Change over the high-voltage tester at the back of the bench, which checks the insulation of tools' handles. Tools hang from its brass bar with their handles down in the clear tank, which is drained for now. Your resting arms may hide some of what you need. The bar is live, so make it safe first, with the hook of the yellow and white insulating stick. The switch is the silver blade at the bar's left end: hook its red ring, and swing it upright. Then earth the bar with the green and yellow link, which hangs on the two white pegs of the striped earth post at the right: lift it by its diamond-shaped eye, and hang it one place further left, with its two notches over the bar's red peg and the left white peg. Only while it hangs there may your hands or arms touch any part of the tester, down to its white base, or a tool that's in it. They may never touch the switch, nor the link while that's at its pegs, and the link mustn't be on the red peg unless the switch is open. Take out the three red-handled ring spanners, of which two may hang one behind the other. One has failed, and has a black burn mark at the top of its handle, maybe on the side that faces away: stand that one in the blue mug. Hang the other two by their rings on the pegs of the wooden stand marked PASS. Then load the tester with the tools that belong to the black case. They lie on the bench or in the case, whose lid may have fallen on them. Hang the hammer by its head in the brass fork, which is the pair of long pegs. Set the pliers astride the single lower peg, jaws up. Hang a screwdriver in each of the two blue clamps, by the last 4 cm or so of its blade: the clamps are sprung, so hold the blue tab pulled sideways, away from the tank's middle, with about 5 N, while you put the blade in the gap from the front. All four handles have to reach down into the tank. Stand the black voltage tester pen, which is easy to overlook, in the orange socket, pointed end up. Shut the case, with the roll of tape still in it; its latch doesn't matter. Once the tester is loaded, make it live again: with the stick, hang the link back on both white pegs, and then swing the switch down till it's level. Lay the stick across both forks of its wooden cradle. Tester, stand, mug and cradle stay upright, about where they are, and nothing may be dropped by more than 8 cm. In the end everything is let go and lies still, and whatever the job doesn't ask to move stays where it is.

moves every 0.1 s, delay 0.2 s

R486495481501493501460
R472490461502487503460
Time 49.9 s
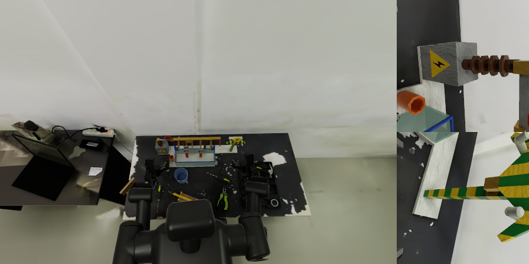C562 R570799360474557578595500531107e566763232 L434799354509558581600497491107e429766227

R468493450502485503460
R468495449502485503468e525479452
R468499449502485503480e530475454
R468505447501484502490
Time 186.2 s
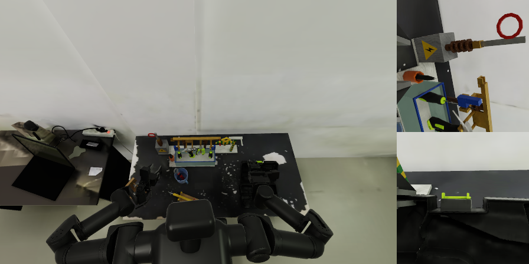C562 R585791346499564577501577436007e620720237 L438776337521550584597500476045e368718235

R500489475518500501495
R500490475517500501495
R500492475517500500495
R500493475518500500495e484508466
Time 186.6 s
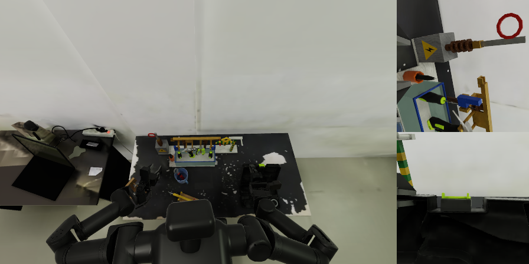C562 R585785337498540592501592460007e618719224 L438776337521550584597500476045e368718235

R501496473518501501495e482510468
R501498472517501501495
R500500473517500500495
R500501474518500500495
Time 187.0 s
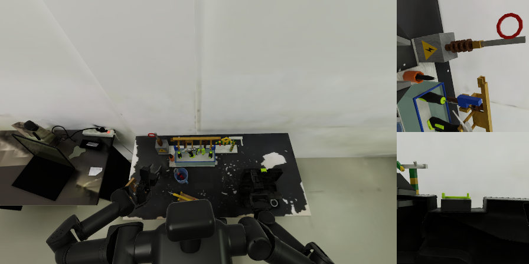C562 R585781328498513599500599487007e612722212 L438776337521550584597500476045e368718235

R500502474518501501495
R500502475518500501495
R500503486510500500495
R500505488508500500495e486513494
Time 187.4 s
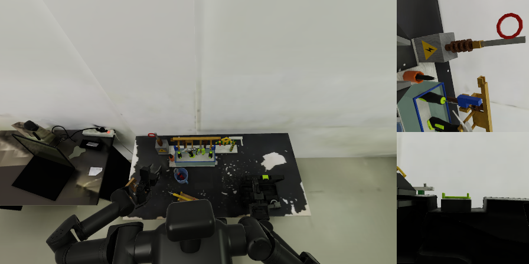C562 R586780317498486599500599514007e606727206 L438776337521550584597500476045e368718235

R500503486511500500495e484516494
R501504485511501501495
R500503493506501501495
R499503494505500500495
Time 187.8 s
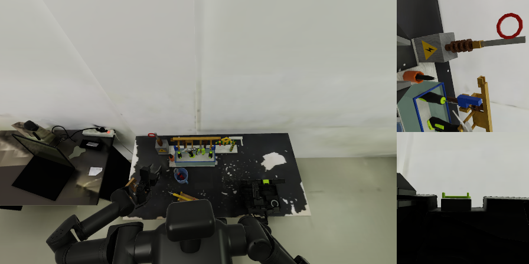C562 R586781311499472596500596528007e601732204 L438776337521550584597500476045e368718235

R499503493506500500495
R499503493506500500495
R499503493506500501495
R499503493506500501495
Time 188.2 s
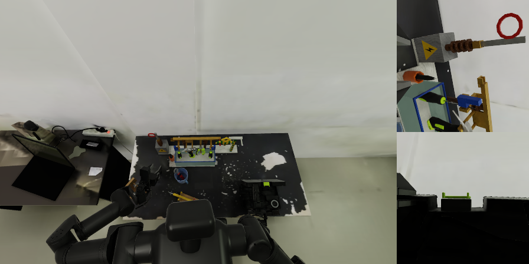C562 R586782309499465594500594535007e598735204 L438776337521550584597500476045e368718235

R499503494505500500495
R499503496504500500495
R499502498
hold
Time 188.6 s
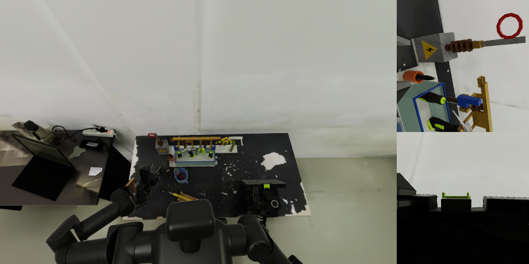C562 R586783306499458591500591542007e596737205 L438776337521550584597500476045e368718235

hold
hold
R499501499489500501539
R499501497478500501539
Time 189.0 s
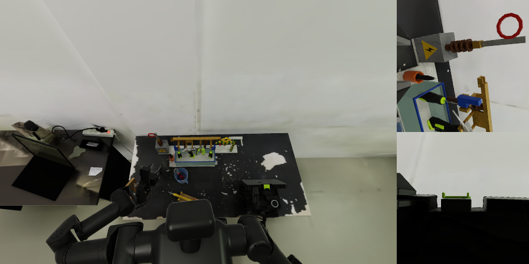C562 R586783306499457590500590543007e597735204 L438776337521550584597500476045e368718235

R500500491474499500530
R501499489474499499511
R501505486475500499500
R500509483475500500500e509462488
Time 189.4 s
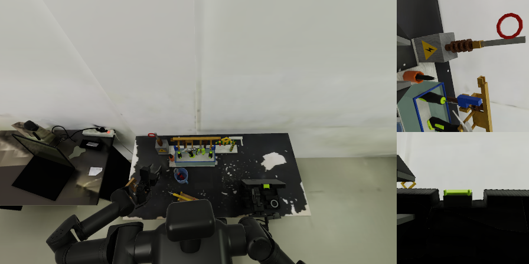C562 R586785304498492600500600508044e603723199 L438776337521550584597500476045e368718235

R500517482474500500500e507467491
R501521481475500500500
R501526483480500500500
R501528484485500500500
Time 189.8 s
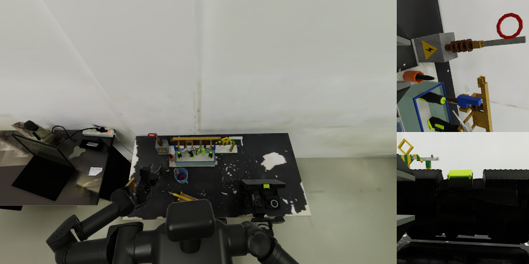C562 R586794296499532595500595468044e607711197 L438776337521550584597500476045e368718235

R501529486490500500500
R501529488493500500500
R500526491495500500500e494513498
R499521492497500500500e493512496
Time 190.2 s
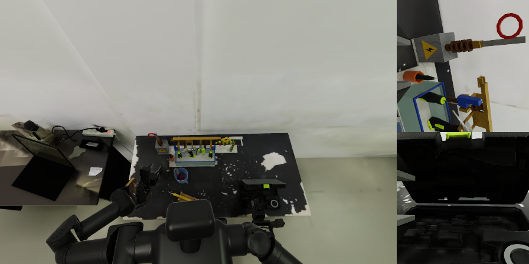C562 R586804291499544590501590456044e608710197 L438776337521550584597500476045e368718235

R500513491
R500507490
R500503488
R500502487
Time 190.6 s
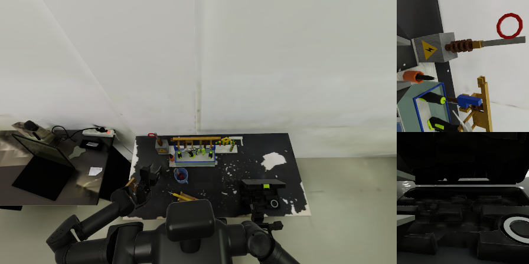C562 R586810288499547589501589453044e606713197 L438776337521550584597500476045e368718235

R500501484
R500501482
R500501484
R500501488
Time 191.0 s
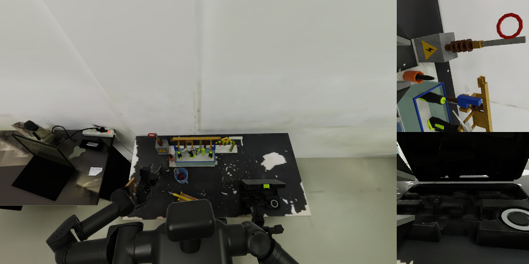C562 R586810282499546589501589454044e606711195 L438776337521550584597500476045e368718235

R500500494
R500500497
hold
hold
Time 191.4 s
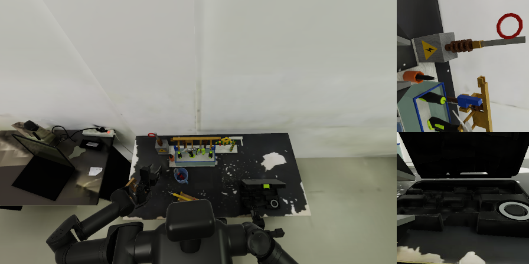C562 R586810279499547588501588453044e606708195 L438776337521550584597500476045e368718235

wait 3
R500479510493500500500
R500458519486500500500
R500445526486499500500
R499446524485499500500
R500453528487499499500e501469500
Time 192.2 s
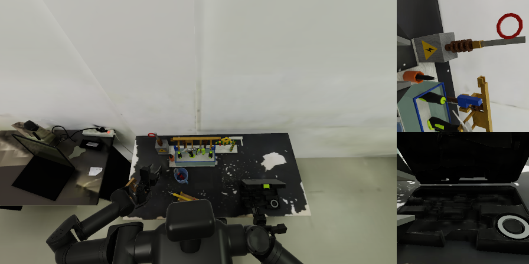C562 R586798285499561579500579439044e610698196 L438776337521550584597500476045e368718235

R500459534490499499500e499488499
R501470536493500500500
R501476538496500499500
R500484531498500499500
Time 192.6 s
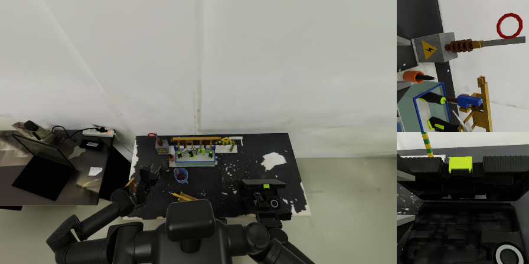C562 R586783297499575566501566425044e613690199 L438776337521550584597500476045e368718235

R499487524499499500500
R500493512e501509502
R500496506e498506498
hold
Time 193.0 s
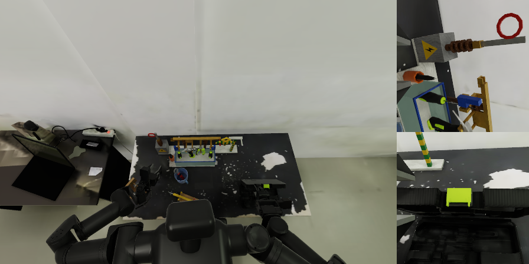C562 R586779305499577564502564423044e615693203 L438776337521550584597500476045e368718235

hold
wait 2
R501512504
R501524509
R499526509
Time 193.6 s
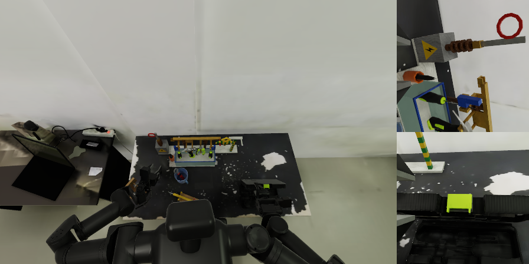C562 R586780305499576565501565424044e616695204 L438776337521550584597500476045e368718235

R499523507
R499519496501500500500e499511502
R500515488502500500500e494506490
R499516479503501501500
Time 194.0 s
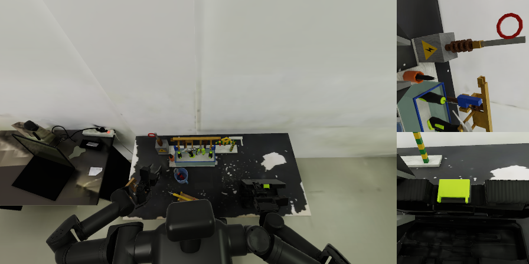C562 R586789308499576566502566424044e618700209 L438776337521550584597500476045e368718235

R500516477504500500500
R500522470503500500500
R500525469504500500500
R500517479
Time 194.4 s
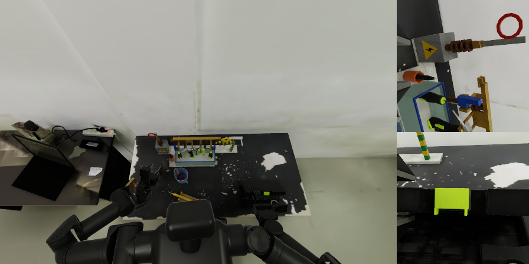C562 R586795300499571571502571429044e615701205 L438776337521550584597500476045e368718235

R500519482501501501500e492507490
R499520483504500501500e491511489
R500518484
R500515488497500500500
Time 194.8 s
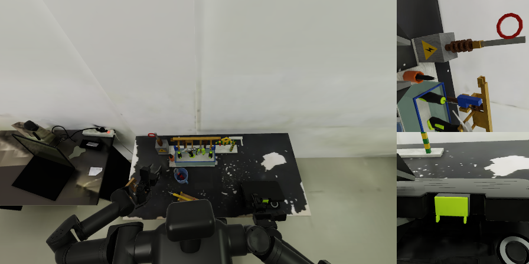C562 R586803291499568574501574432044e613702202 L438776337521550584597500476045e368718235

R499515490494500500500
R500515489494500500500
R500507495
R500507496494500500500
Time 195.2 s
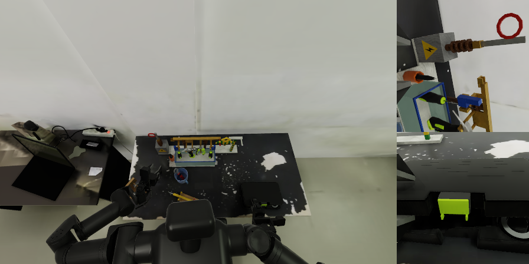C562 R586809286499572569501569428044e612704201 L438776337521550584597500476045e368718235

R500508495492500500500
R500506498493500500500
R500505498494500500500
R500505500495500500500
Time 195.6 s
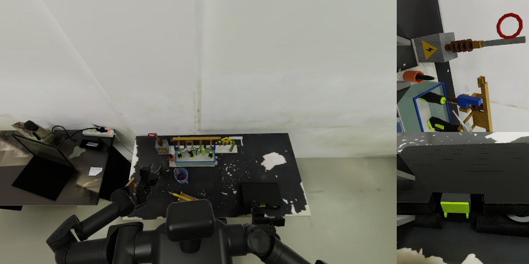C562 R586813283499579562501562421044e613704203 L438776337521550584597500476045e368718235

R500506499495500500500
R500506499495500500500
R500504499496500500500
R500502500
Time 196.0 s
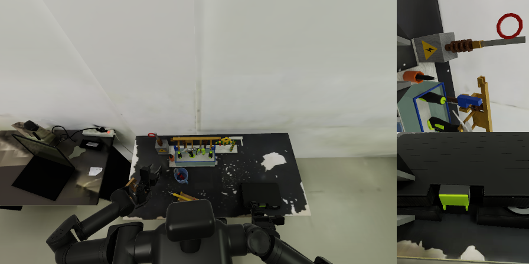C562 R586815283499583556501556417045e614705205 L438776337521550584597500476045e368718235

R500502499e498502497
R500502498e497502496
R500502498
R500502498
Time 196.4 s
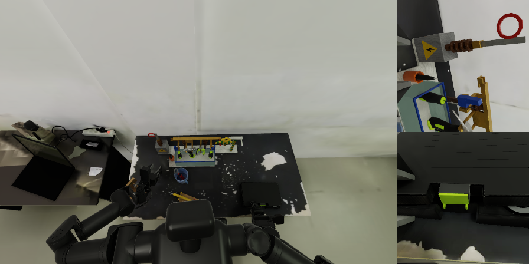C562 R586815283499583555502555417046e615705205 L438776337521550584597500476045e368718235

R500502498
R500502498
R500502497
R500502497
R500502498
R500502498
R500502497
R500502497
R500482493
R499461489
R491467492503492496500
R485483496507485492500
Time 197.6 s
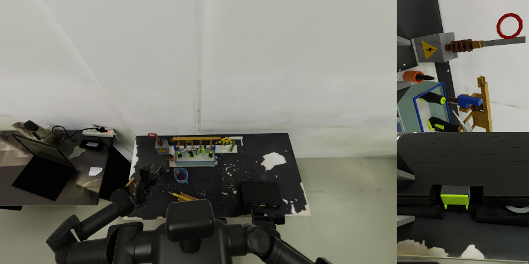C562 R585806282499583555504555417045e615701204 L438776337521550584597500476045e368718235

R479496497508482491500e504500506
R476502497508480491500e503507507
R477504498508481490500
R477504499509481489500
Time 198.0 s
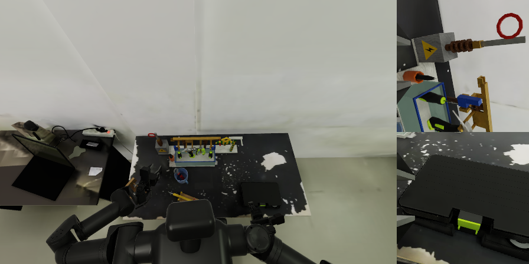C562 R578803281494577564530562428045e615698204 L438776337521550584597500476045e368718235

R476504499509482489500
R477505499509482488500
R478504500510482488500
R479504501510483488500
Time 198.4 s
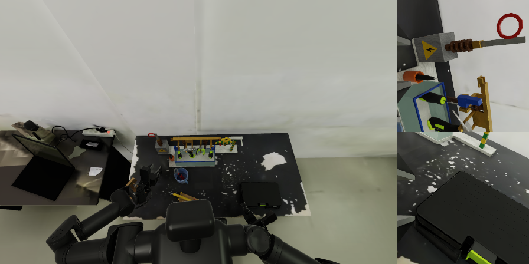C562 R568804281487567573561563453045e615705205 L438776337521550584597500476045e368718235

R478504500510483487500
R478504501510483487500
R478505501510484487500
R478504501511484487500e488516492
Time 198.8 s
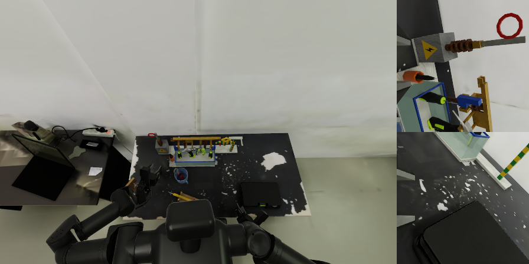C562 R559805281480559578579556477045e612711203 L438776337521550584597500476045e368718235

R478504501511484487500
R479504501511484487500
R479503502511483488500
R479504501511483488500
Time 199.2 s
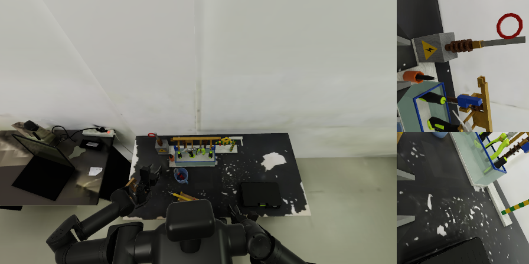C562 R550805282471550582591541508045e608717202 L438776337521550584597500476045e368718235

R479503502512483488500
R478503502512483489500
R478503502512482489500e494513503
R478503502512482490500e495512504
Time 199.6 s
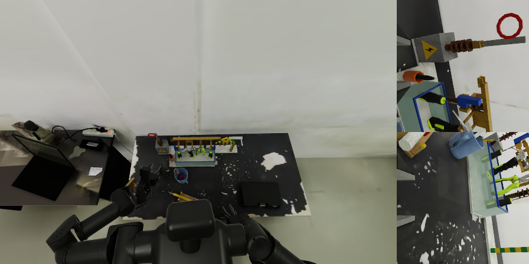C562 R540806282458542580591521537045e606722203 L438776337521550584597500476045e368718235

R480503503511482492500
R479503503511480493500
R478503502510478495500
R478502503509478496500
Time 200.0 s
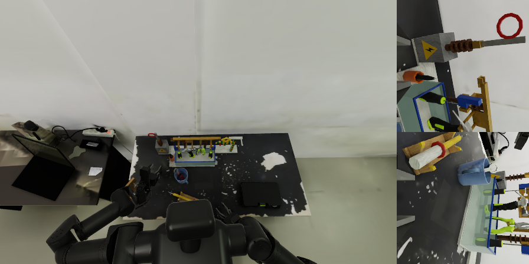C562 R530807281440535572578502563045e606727206 L438776337521550584597500476045e368718235

R479501503506478500500
R478501503502478503500
R481501503500481504500
R484500504500483505500
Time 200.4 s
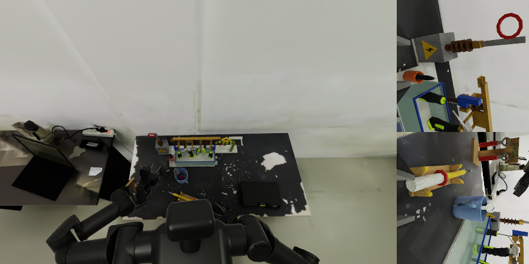C562 R521809281420530551553496585045e607732214 L438776337521550584597500476045e368718235

R488501502499487504500
R492501504500491502500
R495500501500496501500
R499499502
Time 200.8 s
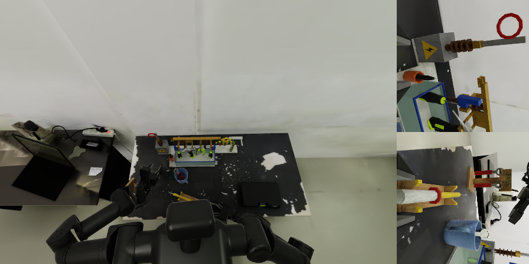C562 R516809281410526534535500594045e606737221 L438776337521550584597500476045e368718235

hold
hold
R495506502
R491512503
R490513503
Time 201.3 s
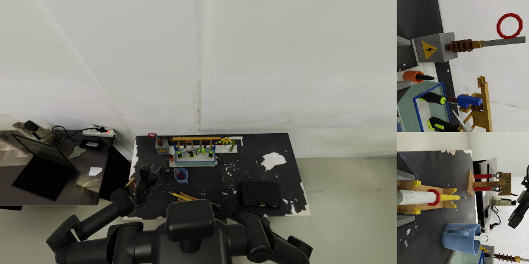C562 R515810282410526534535500594045e605739222 L438776337521550584597500476045e368718235

R493510503
R493507503
R493505503
R494504503
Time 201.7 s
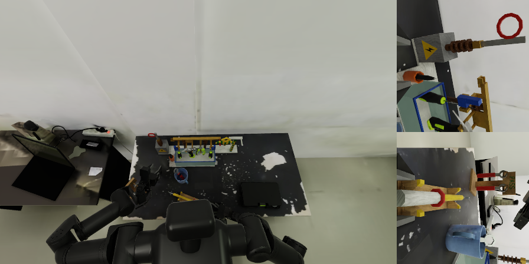C562 R511814283410526534535500594045e601743222 L438776337521550584597500476045e368718235

R494504502
R494505502
R494504502
R497503501
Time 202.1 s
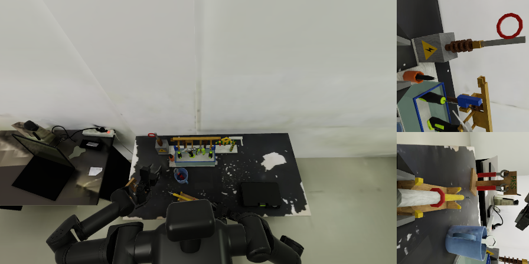C562 R509816284409526534535500594045e599745222 L438776337521550584597500476045e368718235

hold
hold
hold
hold
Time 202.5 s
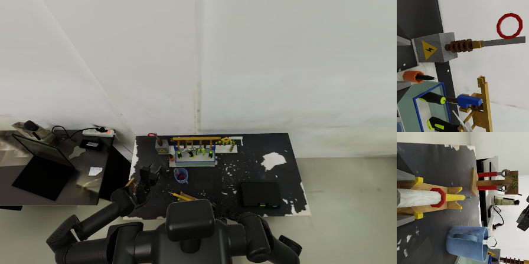C562 R508816284410526534535500594045e598746223 L438776337521550584597500476045e368718235

R500500500500499500460
R500500500500499500460
R500500501500500500468
R500500500500500500479
R500500500500500500479
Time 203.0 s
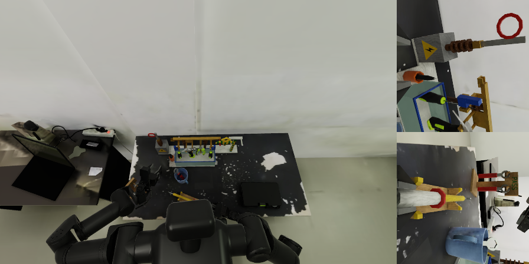C562 R508816284409526533534500594022e599745223 L438776337521550584597500476045e368718235

R500500500500500500479
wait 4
R501482500
R501463500
R504454498501506501490
R507456494502512501490
R510460487502518501490
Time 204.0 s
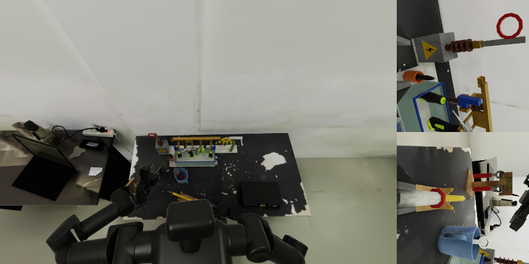C562 R509805285411525537538499593022e604738220 L438776337521550584597500476045e368718235

R513461486502522501490
R514462487502523502490
R516463491503522502490e495474465
R519465500503523503490e490479466
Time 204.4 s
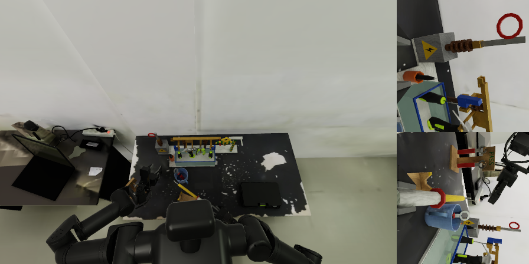C562 R514789281426522563564496577022e609726211 L438776337521550584597500476045e368718235

R523468507503524503490
R524472514504523503490
R525475519505523503490
R525482525505524503490
